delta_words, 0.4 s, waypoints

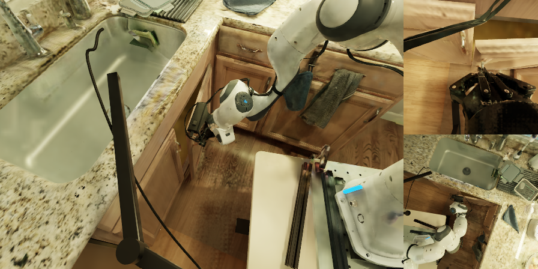R -16 818 484, -44 89 12, 27 1 96, 8. Camera 520, 0 85 53, 100 0 0

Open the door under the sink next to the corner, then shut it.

R right 175 up 1 away 5 tipnear 1 ccw 23 tipright 13 close 8
